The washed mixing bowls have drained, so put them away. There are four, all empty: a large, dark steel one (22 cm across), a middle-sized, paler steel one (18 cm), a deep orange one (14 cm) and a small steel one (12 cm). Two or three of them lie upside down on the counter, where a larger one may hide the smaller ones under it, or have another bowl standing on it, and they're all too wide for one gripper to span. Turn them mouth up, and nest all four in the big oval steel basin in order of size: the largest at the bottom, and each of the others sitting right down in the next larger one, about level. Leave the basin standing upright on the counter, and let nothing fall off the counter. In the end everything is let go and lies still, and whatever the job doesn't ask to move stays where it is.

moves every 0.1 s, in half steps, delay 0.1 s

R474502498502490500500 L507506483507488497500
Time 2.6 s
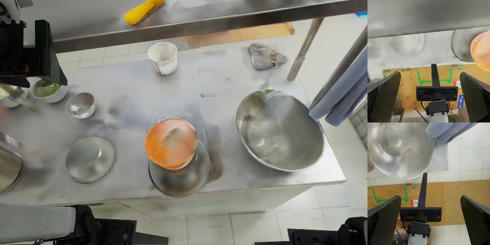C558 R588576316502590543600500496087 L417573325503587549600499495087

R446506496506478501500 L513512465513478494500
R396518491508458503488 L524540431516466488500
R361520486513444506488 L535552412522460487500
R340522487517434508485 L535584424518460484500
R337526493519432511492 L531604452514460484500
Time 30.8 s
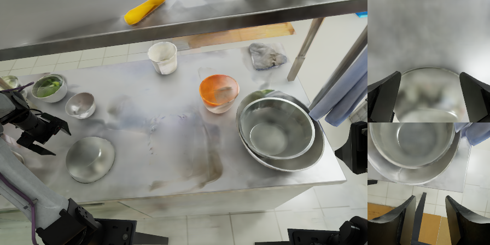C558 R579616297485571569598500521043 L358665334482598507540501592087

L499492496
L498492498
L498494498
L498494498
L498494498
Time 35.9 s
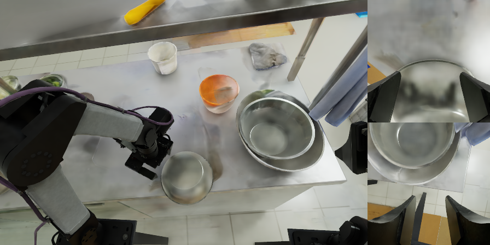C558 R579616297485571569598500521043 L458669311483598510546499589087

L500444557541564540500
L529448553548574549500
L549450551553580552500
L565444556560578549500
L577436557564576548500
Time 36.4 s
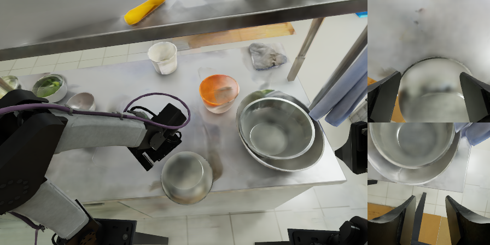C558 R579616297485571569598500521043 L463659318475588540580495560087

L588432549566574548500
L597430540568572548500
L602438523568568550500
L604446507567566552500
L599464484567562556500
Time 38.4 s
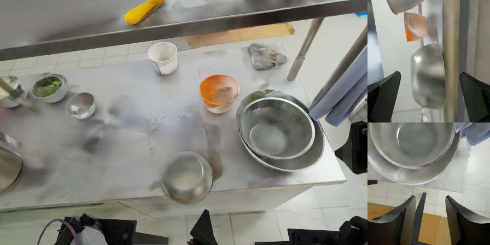C558 R579616297485571569598500521043 L499669268554512583495599489087

L470494510510494497500
L470496512510494497500
L468498512510494497500
L468500512508494497500
L472498510508494499500
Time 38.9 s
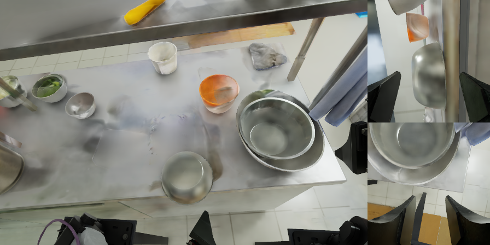C558 R579616297485571569598500521043 L498669268554510583494599492087

L483494506505496497500
L492496499
L496500499
hold
hold
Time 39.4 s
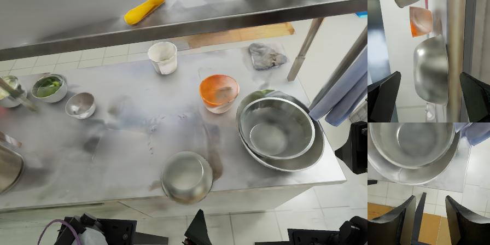C558 R579616297485571569598500521043 L495669269552507585496600494087

hold
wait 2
L495502509500496502500
L489502521500492502500
L480502538500486502500
L477500551500480502500
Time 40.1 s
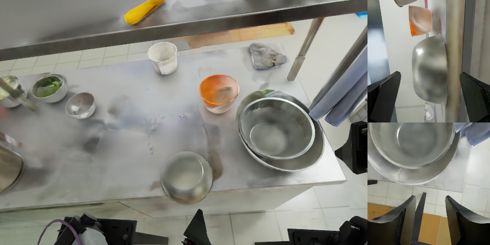C558 R579616297485571569598500521043 L495669270552507585496600494087

L475500561500476502500
L477500561500474502500
L480496554500478502500
L483492548500480502500
L487480536500486502500
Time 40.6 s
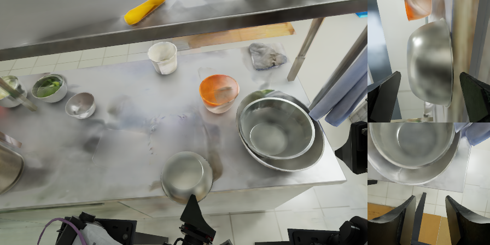C558 R579616297485571569598500521043 L490669281538507592496600493087

L492470527500490502500
L498456528500488500500
L504444531499486496500
L505432537497484493500
L497422546499480496500
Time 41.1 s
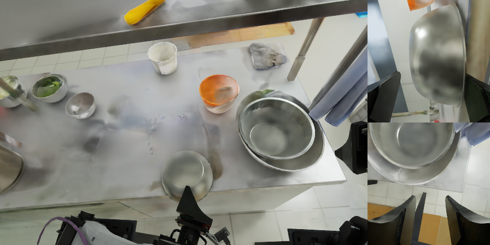C558 R579616297485571569598500521043 L486665287530508595493600494087

L495416546500482498492
L498416540500486500492
L498420542498486500483
L497424546498484498487
L499434548497484495479
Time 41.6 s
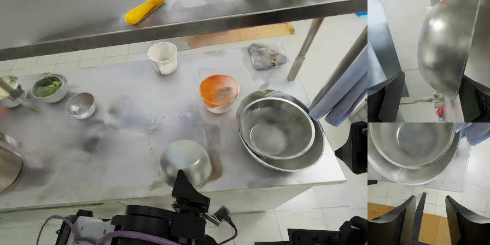C558 R579616297485571569598500521043 L482650296517507598495600494072

L495446548498486502486
L493458546497486504482
L496466544497488504489
L498474542496488499487
L502478541496490497492
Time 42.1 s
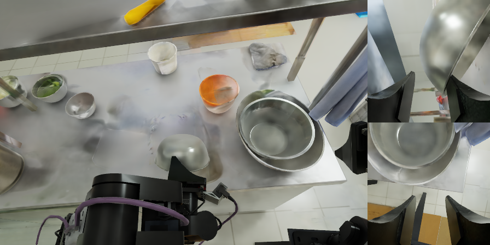C558 R579616297485571569598500521043 L478642305504506600496600494043

L507484537497492495491
L512486532497494495495
L519490525497498493493
L524494518497500493500
L521490521497500495490
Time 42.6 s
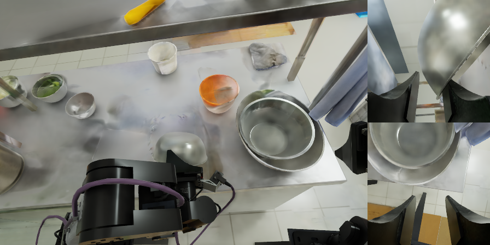C558 R579616297485571569598500521043 L475641309495506600496600493031

L518486527496498497492
L507476549496492499486
L503468567496486499489
L496464582496482499486
L493466588496482501488
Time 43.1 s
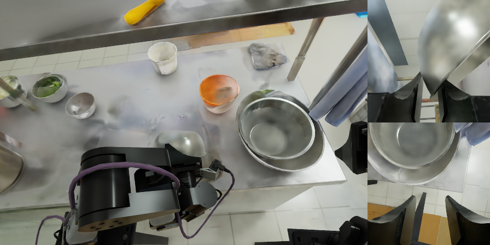C558 R579616297485571569598500521043 L472639316485506599498600494019

L499460577493488505484
L503452563493494505487
L510446542495502503490
L516438527501504494491
L523444520504506488491
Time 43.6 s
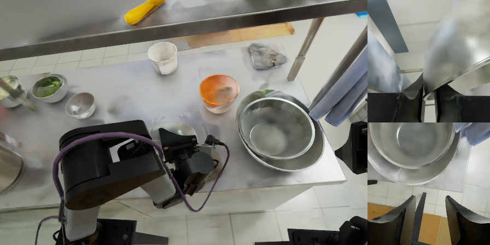C558 R579616297485571569598500521043 L468634327473508596495599491010

L522456515504504488491
L518468515501504490491
L518472515501504492491
L518470515504504488491
L518468515504502486491
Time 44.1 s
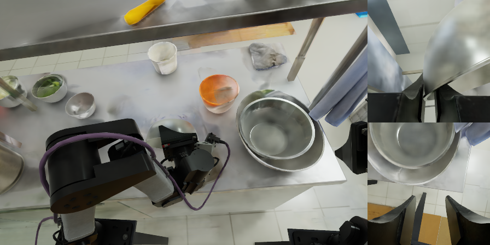C558 R579616297485571569598500521043 L469632327474508596494599490010

L516470514504502486491
L513480510503500490491
L505494505
L500504500
L500504500
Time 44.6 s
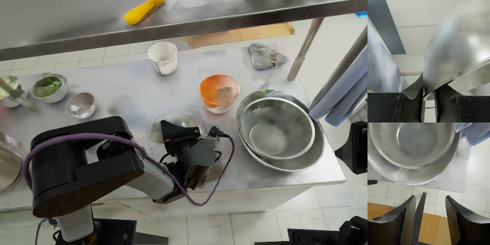C558 R579616297485571569598500521043 L471627329476508597499600492010

L500504500
hold
hold
L507508511501500482491
L511512520499500465491
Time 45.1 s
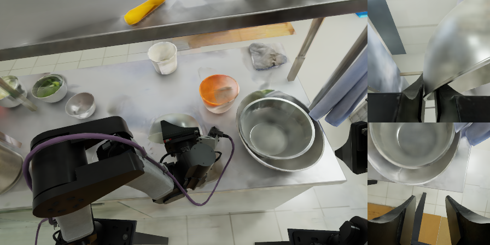C558 R579616297485571569598500521043 L471628329475508597500600492010

L521504537499498439491
L526494546499496419491
L529484551501492405491
L527488548500490403491
L526498542494488404491
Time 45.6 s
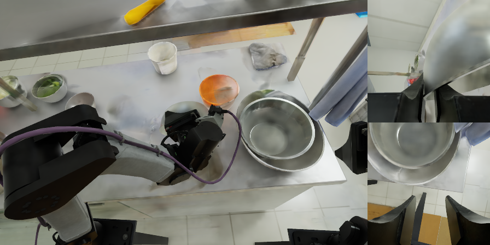C558 R579616297485571569598500521043 L475626338477517596540591494010

L527502536490486404491
L535504527488484403491
L541502522486482401491
L555506512482478400491
L564506507478476402491
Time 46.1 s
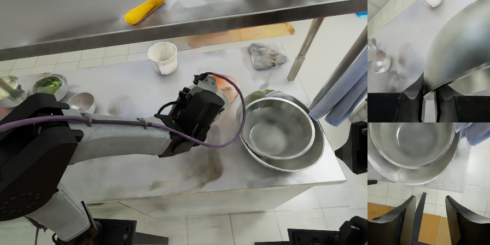C558 R579616297485571569598500521043 L480627346482536591583555495009

L581506495469472403492
L593512487463470406492
L604524466454468415492
L610542451443468421492
L612550425431470434492
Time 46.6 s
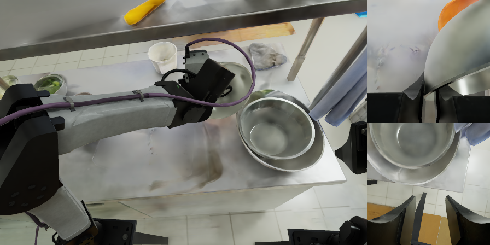C558 R579616297485571569598500521043 L496624347495559580600500506009

L615546405426470439492
L619532388421470446492
L625522372416470450492
L624520368411472455492
L616522365408472463492
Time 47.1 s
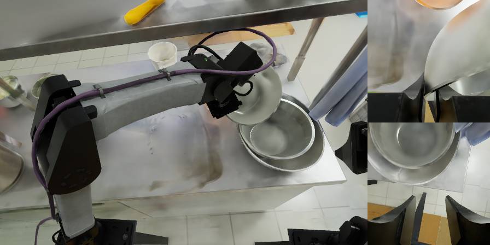C558 R579616297485571569598500521043 L519627334511586550591471530009

L608532380413476469492
L604540394419480476492
L595560427438486483492
L587574454455492488492
L564572473473498494492
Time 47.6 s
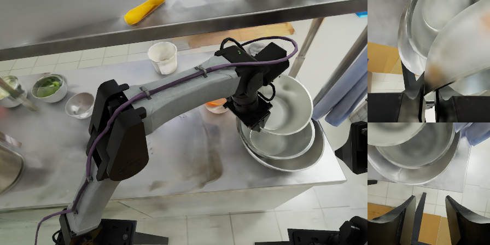C558 R579616297485571569598500521043 L539632321524596514579472554009

L551562483484502498492
L533536482490504499492
L523516479492506497492
L516508476492506497492
L516506476492506497492
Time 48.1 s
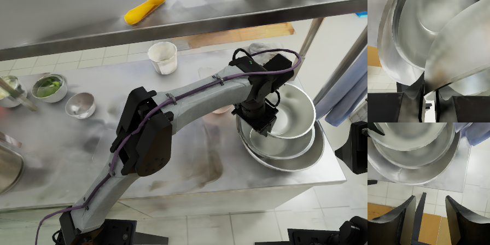C558 R579616297485571569598500521043 L545641322524597509578475558009

L516508476492506499492
L516506476492506497492
L511510477494506499492
L505514480494504501492
L501514490
L496512497
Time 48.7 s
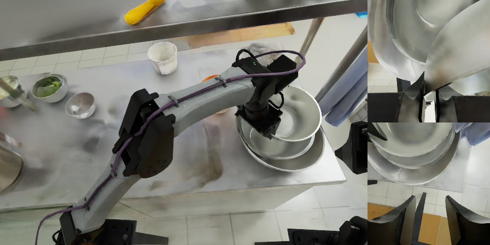C558 R579616297485571569598500521043 L547641319526596506579475557009

L496506501
L497496504
L499494504
L499494504
L499494504
L499494504
L500494502
L500494502
L500494502
L500494502
L499502494492486501492
L498510488481474503492
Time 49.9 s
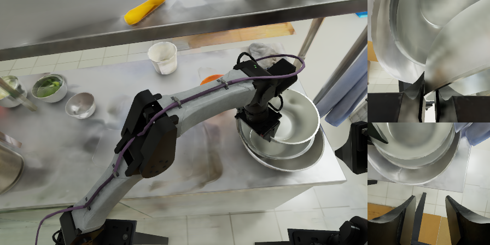C558 R579616297485571569598500521043 L547642319525597504579477557009

L496528485471464506492
L494546485464458509492
L495568491474470510492
L494586501486480514492
L491592505496490516492
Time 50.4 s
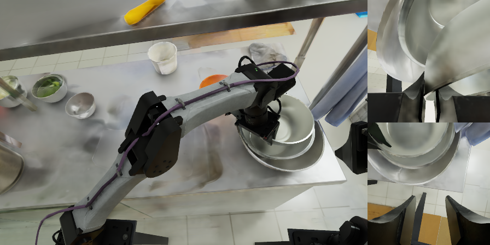C558 R579616297485571569598500521043 L548647317523597497568486572009

L495590509502496514492
L501572508506498513492
L507556509507500509492
L505536511507498505492
L501524506505500505492
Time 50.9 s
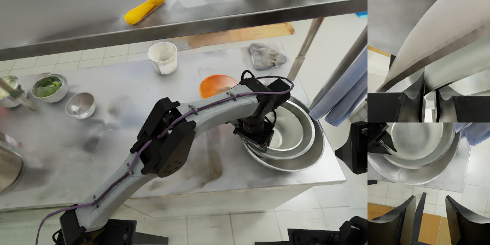C558 R579616297485571569598500521043 L547659317516599495566493574009

L499520504505500505492
L500520502505500505492
L499520504505500505514
L501520506503500505505
L501520506503500505510
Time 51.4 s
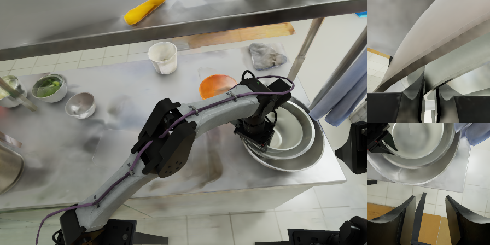C558 R579616297485571569598500521043 L547659318516599497566492574014

L495524503
L486530500499500508500
L484532498499500510500
L484532498497500510500
L482532497497498510500
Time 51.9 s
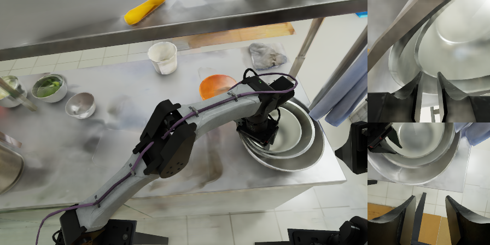C558 R579616297485571569598500521043 L550658319519598499566488574020

L479520491497498510500
L477500489497500510500
L477470489497500508500
L477438489499500504500
L471404492504502501500
L468368499511504493500
